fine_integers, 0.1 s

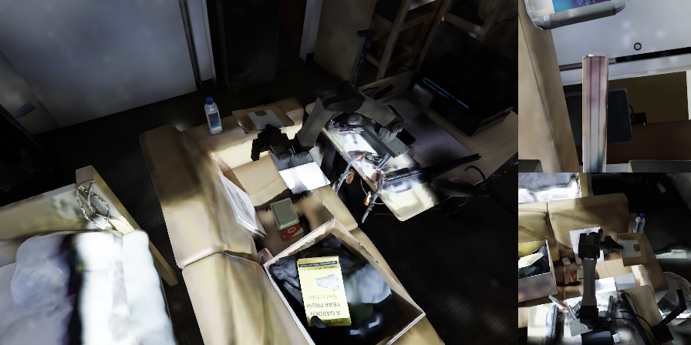R 389 -291 7, 3 -99 -10, -19 -10 98, 13. Camera 853 442 877, -29 -51 -81, -87 49 0
38920,-29139,650,16695,-1373,1625,1330

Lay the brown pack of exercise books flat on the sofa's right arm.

37422,-31966,712,16282,-1139,1256,0
